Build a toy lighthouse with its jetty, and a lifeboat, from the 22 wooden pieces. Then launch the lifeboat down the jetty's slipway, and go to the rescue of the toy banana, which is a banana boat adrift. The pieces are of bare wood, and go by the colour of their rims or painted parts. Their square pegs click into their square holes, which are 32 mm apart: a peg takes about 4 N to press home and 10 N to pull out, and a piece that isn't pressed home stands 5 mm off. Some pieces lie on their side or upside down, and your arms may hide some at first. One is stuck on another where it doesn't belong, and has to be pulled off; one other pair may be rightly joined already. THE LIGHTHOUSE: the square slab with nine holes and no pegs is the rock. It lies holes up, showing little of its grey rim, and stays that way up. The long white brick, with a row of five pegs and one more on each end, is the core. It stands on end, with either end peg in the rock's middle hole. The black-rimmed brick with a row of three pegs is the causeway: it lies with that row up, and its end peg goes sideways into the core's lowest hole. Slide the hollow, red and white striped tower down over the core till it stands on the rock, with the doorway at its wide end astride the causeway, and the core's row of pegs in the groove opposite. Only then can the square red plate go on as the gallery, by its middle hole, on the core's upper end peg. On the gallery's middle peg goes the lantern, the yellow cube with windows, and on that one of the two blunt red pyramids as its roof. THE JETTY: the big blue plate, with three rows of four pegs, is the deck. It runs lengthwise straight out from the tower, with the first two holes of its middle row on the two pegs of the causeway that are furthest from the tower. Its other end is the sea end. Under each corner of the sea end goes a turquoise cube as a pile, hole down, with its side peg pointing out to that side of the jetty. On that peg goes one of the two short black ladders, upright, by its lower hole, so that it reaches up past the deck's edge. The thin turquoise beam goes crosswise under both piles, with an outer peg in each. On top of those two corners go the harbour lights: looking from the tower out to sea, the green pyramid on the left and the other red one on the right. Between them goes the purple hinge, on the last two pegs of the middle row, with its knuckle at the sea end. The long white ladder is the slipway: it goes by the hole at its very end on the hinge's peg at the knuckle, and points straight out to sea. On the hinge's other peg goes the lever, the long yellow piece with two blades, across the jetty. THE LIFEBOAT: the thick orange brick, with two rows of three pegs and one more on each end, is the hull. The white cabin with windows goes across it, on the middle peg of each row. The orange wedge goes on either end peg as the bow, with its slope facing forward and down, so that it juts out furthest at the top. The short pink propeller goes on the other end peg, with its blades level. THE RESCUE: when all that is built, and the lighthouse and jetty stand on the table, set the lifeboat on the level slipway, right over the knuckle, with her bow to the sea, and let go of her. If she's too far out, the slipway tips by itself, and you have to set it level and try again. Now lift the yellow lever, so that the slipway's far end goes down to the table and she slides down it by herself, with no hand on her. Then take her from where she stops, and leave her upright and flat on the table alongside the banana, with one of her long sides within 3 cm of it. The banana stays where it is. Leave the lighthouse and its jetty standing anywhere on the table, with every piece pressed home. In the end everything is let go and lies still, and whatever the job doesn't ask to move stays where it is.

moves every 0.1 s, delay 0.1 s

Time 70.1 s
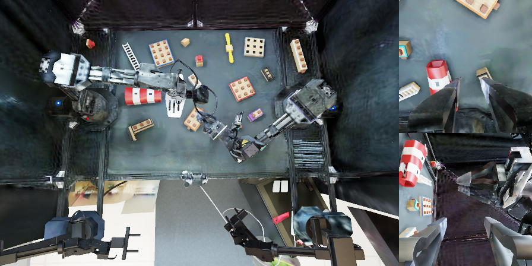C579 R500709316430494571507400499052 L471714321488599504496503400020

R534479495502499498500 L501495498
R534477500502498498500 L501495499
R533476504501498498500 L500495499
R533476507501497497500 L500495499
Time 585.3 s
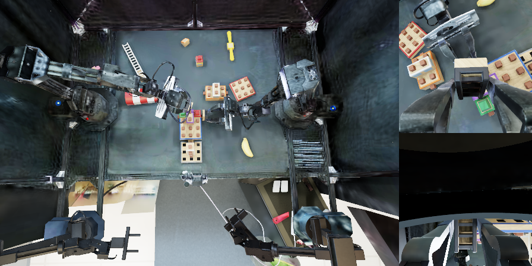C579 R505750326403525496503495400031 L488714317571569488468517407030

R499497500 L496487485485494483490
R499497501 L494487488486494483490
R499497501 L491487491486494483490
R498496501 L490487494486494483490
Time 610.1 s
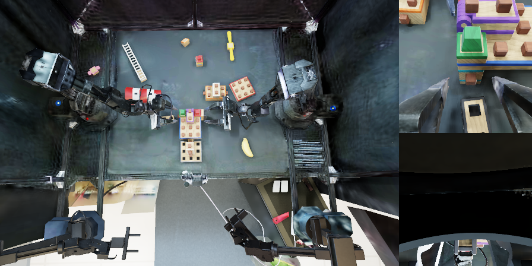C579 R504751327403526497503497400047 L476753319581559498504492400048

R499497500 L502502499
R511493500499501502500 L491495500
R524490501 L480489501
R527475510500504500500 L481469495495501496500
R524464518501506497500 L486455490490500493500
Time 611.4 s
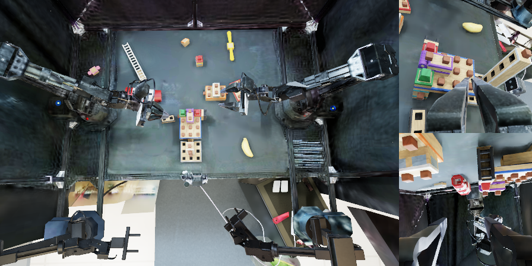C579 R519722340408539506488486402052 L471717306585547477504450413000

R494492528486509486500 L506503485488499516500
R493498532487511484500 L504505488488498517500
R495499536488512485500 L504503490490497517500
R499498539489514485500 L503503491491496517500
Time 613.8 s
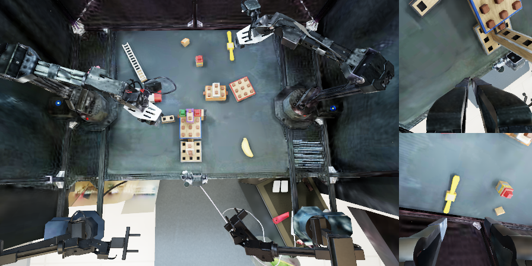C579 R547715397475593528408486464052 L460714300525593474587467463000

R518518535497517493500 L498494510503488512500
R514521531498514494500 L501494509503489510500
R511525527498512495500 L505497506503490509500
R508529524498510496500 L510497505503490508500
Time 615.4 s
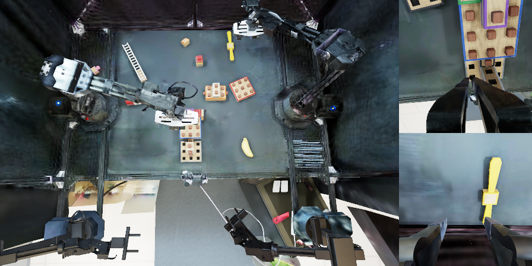C579 R555741417494596526400496492052 L487726298502599487600497498000

R504502500 L519514496
R502501500 L517514496501498499500
R502500499 L517516497502497500500
R502500499 L516513497501497500500
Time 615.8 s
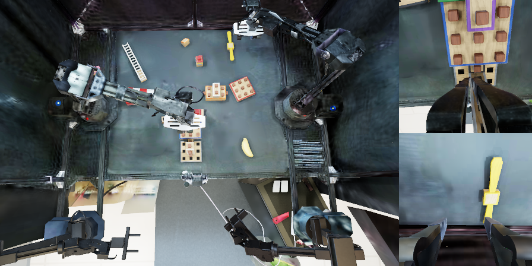C579 R555741417495596526400497492052 L492732297501599488600499500000

L512509497
L508507498
L505507500
L504507500
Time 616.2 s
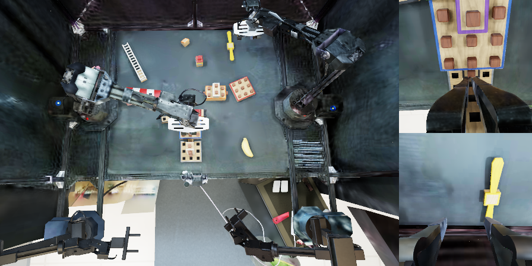C579 R556741417495596526400497492052 L495735296501599488600499501000

L501509501
L500511502
L500511501
L500508502
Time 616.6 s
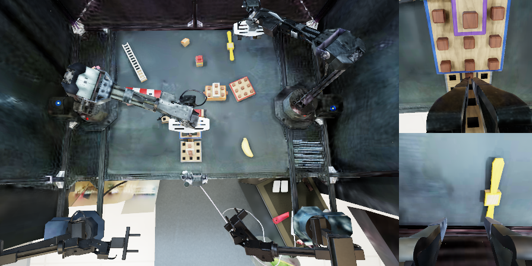C579 R556741417495596526400497493052 L495738296502599488600498502000

R499498501 L500505501
L500503501
L500503501
L501503502
L501502501
L500502500
L500502501
L501502500
L500503501
L500502501
L500502501
hold
L500503501
hold
L501502501
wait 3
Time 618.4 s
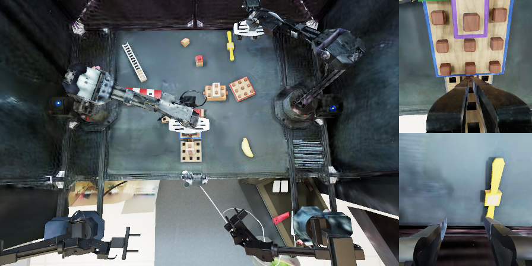C579 R556741417495597526400497493052 L495739296502599489600498502000

hold
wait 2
L500507501502500501500
L501513500
L501514500
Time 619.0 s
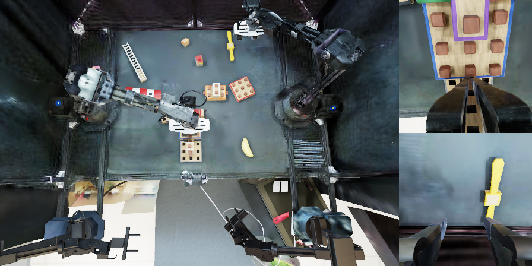C579 R556741416495597526400497493052 L495741296501600490600499502000

L501509500
L497513500501500503500
L494519500501501504500
L491522499501501505500
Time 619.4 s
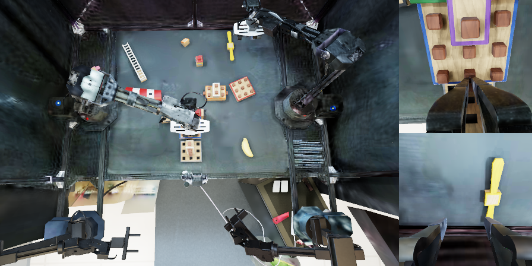C579 R556741417495597526400497493052 L495744296501600491600500502000

L490524499501501506500
L490524499502501506500
L491522499501501506500
L491522499501501506500
L490523499501501506500
L490524499501501506500
L490524499502501506500
L490523499501500506500
L490523499501501506500
L490523499501501506500
L490523498501501506500
L494515499501500504500
L498507499500500502500
L501494500499500500500
L505482503499499498500
L503476502
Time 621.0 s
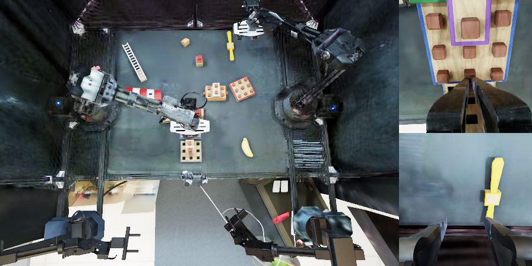C579 R556741417495596526400497493052 L495744296500600491600500502000

L504471502
L505475501498499497500
L505480502498499497500
L505484501498499496500
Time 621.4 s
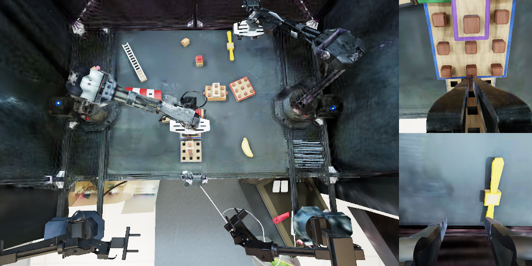C579 R556741417495596526400497493052 L494740296499600491600501502000

L505486502499499496500
L505486502499499496500
L505487502499499497500
L504488502499499497500
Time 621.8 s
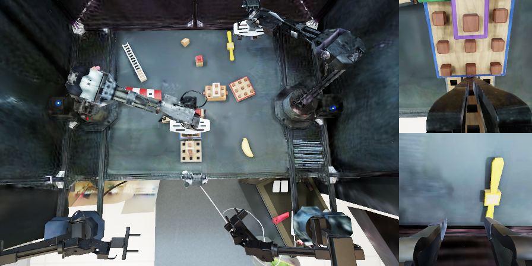C579 R556741417495596526400497493052 L494740296499600491600501502000

L504488502499500497500
L504489503
L504487502499499497500
L504488503499499497500
L504488502499499497500
L504488501499500497500
L504488502499500497500
L505488503499499497500
L505488503499499497500
L505487502499499497500
L504488503
L505488503499499497500
L505487503499499497500
L504489501499500497500
L505488502499499497500
L505488502499499497500
L505488502499499497500
L505488502499499497500
L505488503499499497500
L505488502499499497500
L505489503499499497500
L505488502499499497500
L505489502499499497500
L505488502499499497500
L505488502499499497500
L504489502499499497500
L505488502499499497500
L505488502499499497500
L504488502499500497500
L505488502499499497500
L506488503499499497500
L505488502499499497500
L505488502499500497500
R501482484501495499500 L504488502499499497500
R501464469501490499500 L504489502499499497500
R506458455500487497500 L505489503499499497500
R510461450498487496500 L504489502499499497500
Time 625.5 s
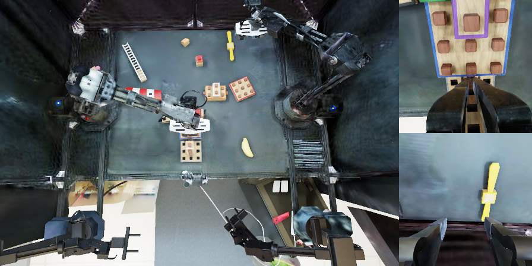C579 R556730410493596528401498485052 L494740296499600491600501502000

R515465449498487495500 L504489504499499497500
R518468450497487495500 L505489502499499497500
R517473450497484494500 L505488502499500497500
R515475451497482494500 L504488502499500497500
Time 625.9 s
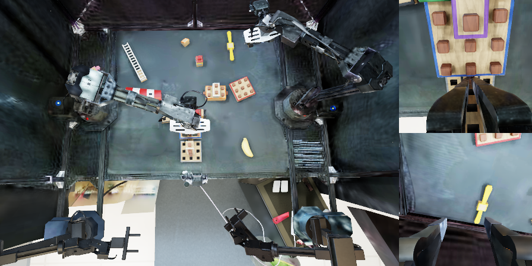C579 R562717393493596526405502469052 L495740296499600491600501502000

R506480460498479493500 L505488502499499497500
R496484471498479493500 L505488502499499497500
R488492479498479492500 L504489502499499497500
R481493483498479493500 L504488502499499497500
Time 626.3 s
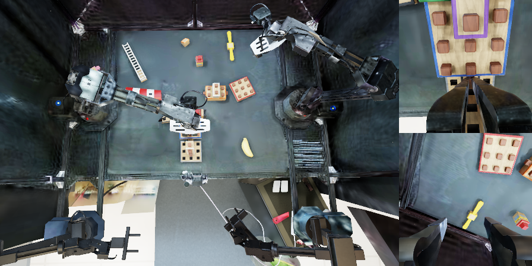C579 R562709382494597524416508446052 L495739296499600491600501502000

R478495485498478493500 L505489502499499497500
R477495485498478493500 L504489503499499497500
R477495484499478493500 L504488502499499497500
R476494483499478493500 L504489503499499497500
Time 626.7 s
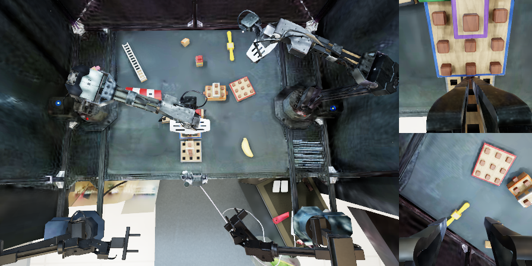C579 R555706377494597522434513426052 L495739296499600491600501502000

R477495483499479493500 L504488502499499497500
R478495482499479493500 L504489502499500497500
R478495481499478494500 L505488502499499497500
R478495479499478494500 L504489503
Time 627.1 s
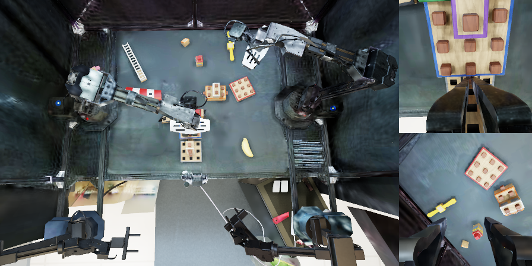C579 R547704371495598520456516412052 L495739296499600491600501502000

R479495479499478493500 L504488502499499497500
R480496478499479493500 L504488502499499497500
R480495477500479494500 L504489502499499497500
R481497476499479494500 L503490502
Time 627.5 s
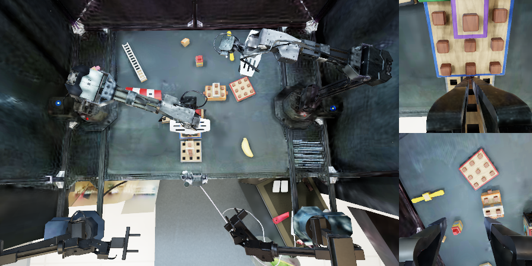C579 R541701363496598520481519404052 L495739296499600491600501502000

R483496477500480494500 L503490503
R485498479500483494500 L504488502499499497500
R488500482499485495500 L504488503499499497500
R492501489499491496500 L504488503
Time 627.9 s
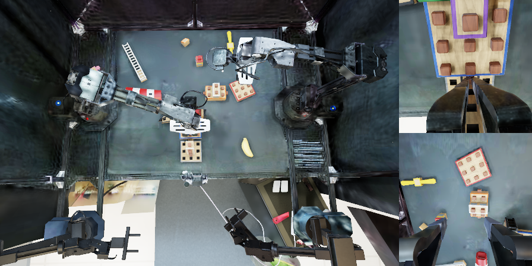C579 R536699356497598519503519402052 L495739296499600491600501502000

R493501491499493497500 L503489503
R493501491500493497500 L504489503
R493501489499492497500 L504488503
R493501489499493497500 L504489503
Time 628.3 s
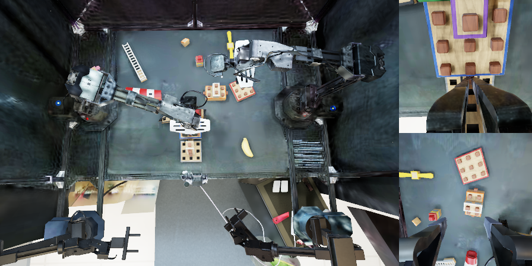C579 R534698353497598519512519403052 L495739296499600491600501502000

R493501490499493497500 L504489503
R494502490499493497500 L503488502
R495502491500494498500 L503489502
R496503494500497498500 L504489502
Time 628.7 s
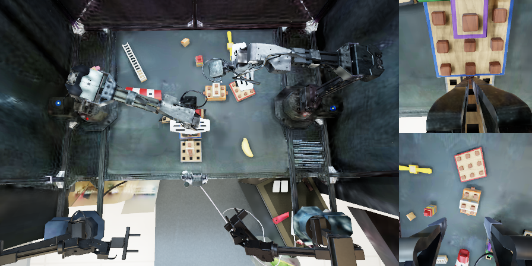C579 R533698350498598519518519404052 L495739296499600491600501502000

R496503496 L504488502499499497500
R497503497 L503489503
R498503497 L503490503
R498503498 L504489503
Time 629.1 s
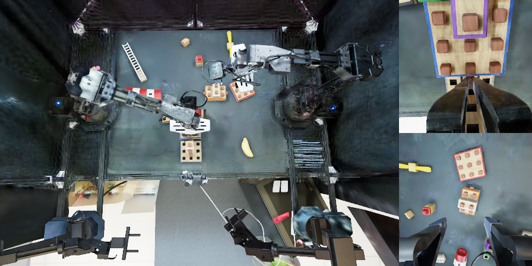C579 R532698350498598519519519404052 L495739296499600491600501502000

R498503498 L504488503499499497500
R498503499 L504488502499500497500
R497502498 L503488502
R498503498 L504489503
R498502498 L504489503
R498503498 L504488503
R498503498 L503489503
R497503498 L504488502499499497500
R498503498 L504488502499499497500
R498504498 L505489503499499497500
R498503498 L504489502
R498503498 L503490503
R498504498 L504488502499499497500
R498502498 L504488503499499497500
R494501489498492497500 L504488503499500497500
R491499480498485495500 L504489503
R488497471498479494500 L504489503
R487497469499478494500 L503489502
R489498468500478494500 L503489502
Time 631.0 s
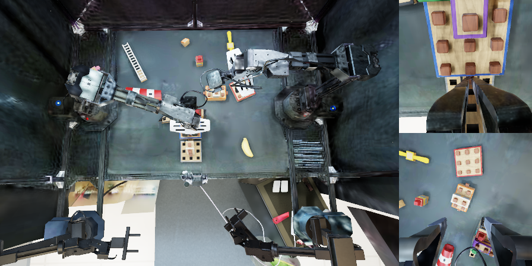C579 R529696342498598518540517410052 L495739296499600491600501502000

R490498468500479494500 L504489503
R491498467500479494500 L504488503
R492498468501478494500 L504488503499499497500
R493498467501478494500 L504489503
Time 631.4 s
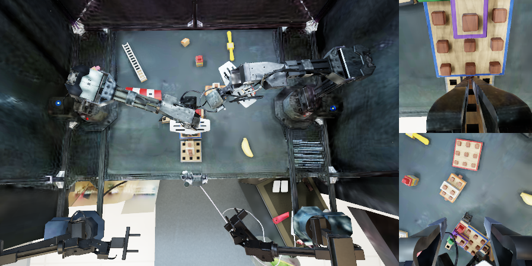C579 R526694331499598519563515423052 L495739296499600491600501502000

R495497467501478494500 L503490503
R496498466500479494500 L503489502
R497499466500479494500 L504488503
R498499464500478493500 L504490503
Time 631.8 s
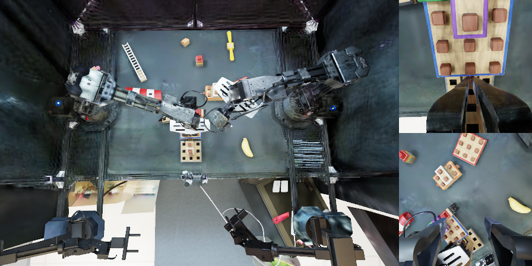C579 R525693320499598520581512442052 L495739296500600491600501502000

R498498464501478494500 L503490503
R494500462501478494500 L504488502499499497500
R490500459501478494500 L504489503
R482505460501482495500 L503488502
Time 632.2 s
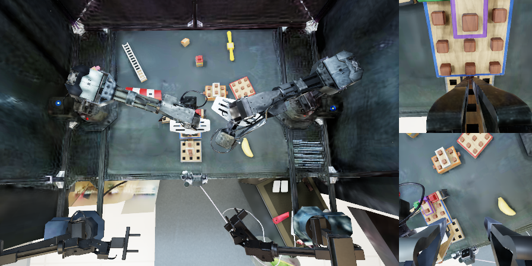C579 R524692307500598521594508466052 L495739296500600491600501502000

R478507463501485496500 L504489502499499497500
R476509467501488496500 L504489503
R475513468500489496500 L504489502
R474516470500490497500 L503489502
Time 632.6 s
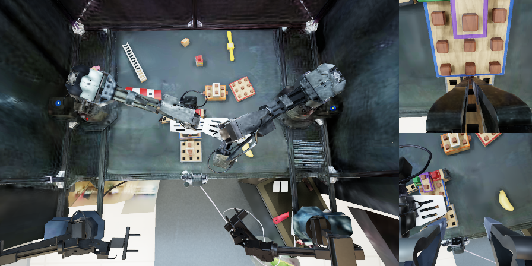C579 R516694295500597522598505481052 L495739296500600491600501502000

R474517470500491497500 L503490503
R476519470500491497500 L503491503
R478523471500492497500 L504491503
R479525471500492497500 L503491502
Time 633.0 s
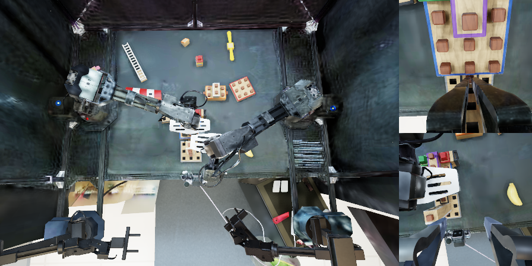C579 R506701285500597523600502491052 L495739296500600491600500502000

R483526474500492497500 L502492503
R487524476500492498500 L503492503
R491521480500493498500 L503493503
R492517484500495499500 L503492502
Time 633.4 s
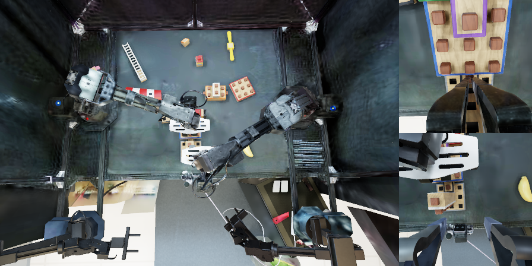C579 R501709277500597523600501499052 L495739296500600491600500502000

R495515488500496498500 L503492502
R498508491499497499500 L503492502
R501507493499497499500 L504492503
R501506493499497499500 L503492502
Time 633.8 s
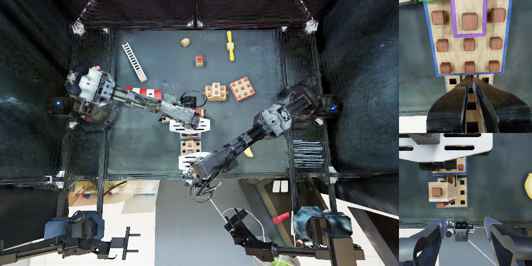C579 R499713274500597523600500501052 L495739296500600491600500502000

R502508495 L503492502
R503507494 L504492502
R503508494 L503491502
R503505494499498500500 L504490503
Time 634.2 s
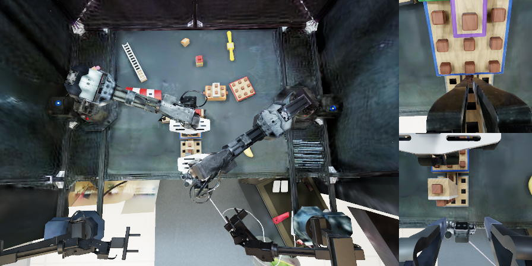C579 R498717273500597523600499502052 L495739296500600491600500502000

R504503496 L503491502
R505498495 L503491502
R505493497 L504492502
R505491497 L503493502
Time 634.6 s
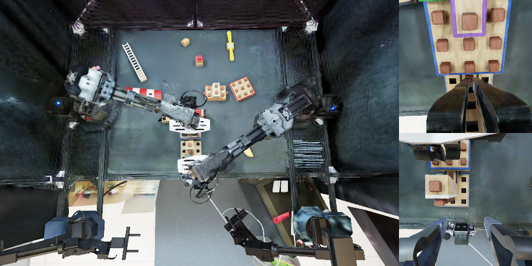C579 R498720273500597524600499503052 L495738296501600491600499502000

R504492498 L502495502
R505491496 L502496501
R505492496 L502497501
R504491497 L502497501
R504492497 L502497501
R504492497 L501497501
R504491497 L501497500
R505492496 L502497501
R505492496 L501498501
R503492497 L501498500
R504492497
R504493497 L501498500
R505492497 L501497500
R504492498
R504491497 L501498500
R504492497
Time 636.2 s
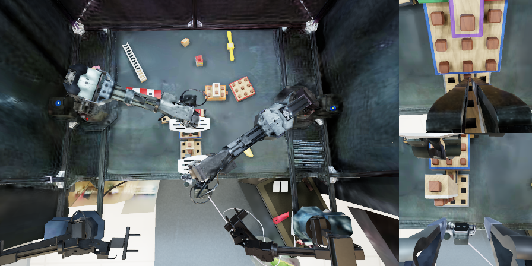C579 R498720273500597524600499503052 L496737297502600490600498503000

R504492496
R504492497
R504492496
R504492497 L501498500
R504492496
R505492496
R504491497
R504491497
R504492497
R504493497
R504491497
R505492496
R505493496
R505491496
R504492497
R504493497
R504491497
R504492497
R500469501495499506500
R495446505491499511500
R485457514491499510500
R479482522494500506500
R479501523498501502500
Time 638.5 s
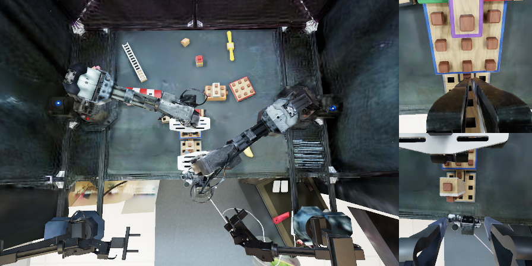C579 R494710275491598517600508504052 L496737297502600490600498503000

R484515520500501499500
R490529513502499495500
R493538511503499493500
R496532509503500493500
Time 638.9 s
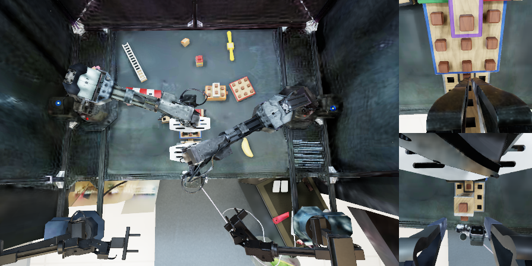C579 R489717281493598518600506504052 L496737297502600490600498503000

R498529509502500494500
R501524508501500495500
R501523507501501496500
R502519506501501497500
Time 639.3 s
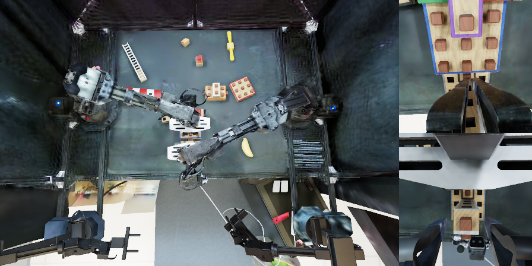C579 R487726284498598521600501503052 L496737297502600490600498503000

R502512504
R502509503
R502505504
R502504504
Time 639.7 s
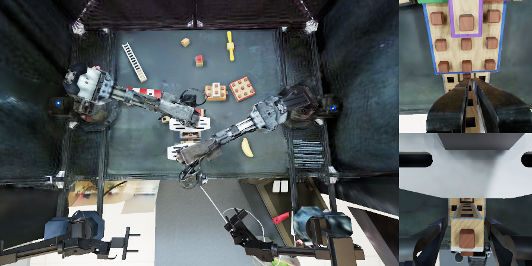C579 R488732284500597522600499503052 L496737297502600490600498503000

R502503505
R501499505
R502499504
R502496502
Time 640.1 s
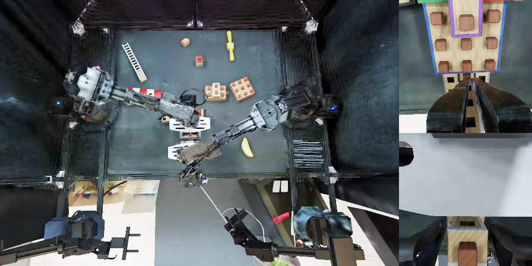C579 R488735285500597523600499503052 L496737297502600490600498503000

R501494503
R501493503499501500467
R501491501498501501467
R502491501498501500479
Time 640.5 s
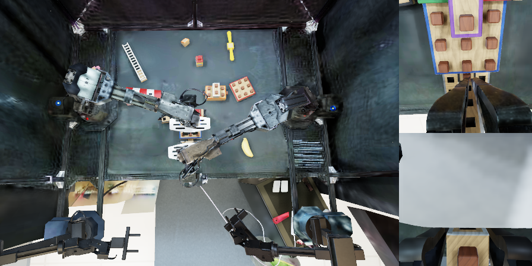C579 R488736285500597522600499503031 L496737297502600490600498503000

R501492501499501501489
R501492500498501501489
R501492502499501501489
R501492502
R502492501
R501491502
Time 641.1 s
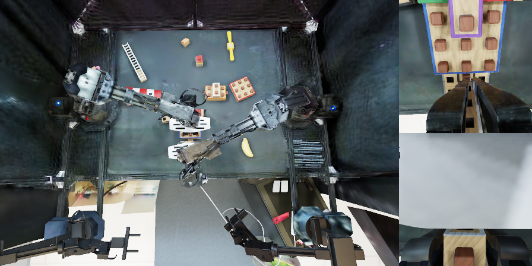C579 R488736285500597522600499503031 L496737297502600490600498503000

R501491502
R501492502
R501490502
R501491501
R502492501
R501491501
R501491501
R501492501
R501492502
R502491502
R502491501
R502498501499500499490 L497515497503501502500
R503503502499500498490 L495527496505501504500
R504504502 L494527495504501504500
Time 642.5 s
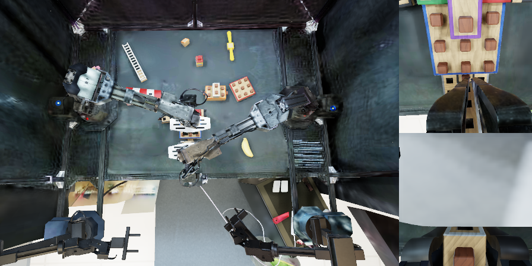C579 R488736285500597522600499503031 L496738297502600492600498503000

R504506502500501497490 L494525495503501504500
R504510501500501496490 L495520498502501503500
R505511501500501496490 L497518500502501503500
R504510502500501496490 L496518500502500503500
